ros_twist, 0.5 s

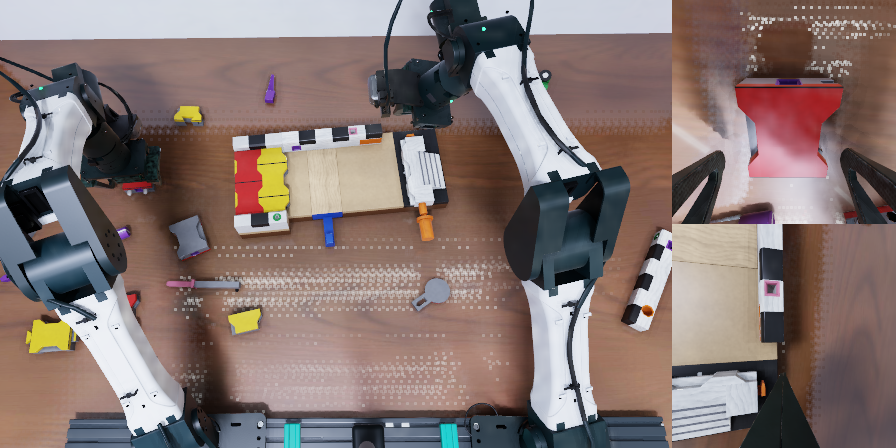R 514 -61 112, 19 44 -88, 96 9 25, 0. L 431 418 24, 1 2 -100, 9 -100 -2, 84. Camera 54 30 794, 35 2 -93, 0 -100 -2

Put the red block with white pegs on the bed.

right_twist: {linear: {x: 0.000, y: 0.000, z: 0.000}, angular: {x: 0.00, y: 0.00, z: 0.00}}
right_gripper: {position: 0.000}
left_twist: {linear: {x: 0.000, y: 0.001, z: -0.002}, angular: {x: 0.00, y: 0.00, z: 0.00}}
left_gripper: {position: 0.084}
